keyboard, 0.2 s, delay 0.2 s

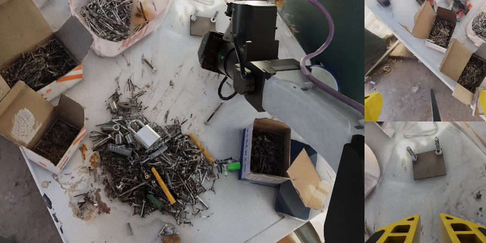R 202 644 405, -9 75 65, 98 19 -9, 17. L -272 390 368, 13 86 50, 97 1 -26, 94. Camera 718, 20 92 35, 98 -21 0

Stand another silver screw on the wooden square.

R> d4 r2 s14 k10 e4 j3 z5
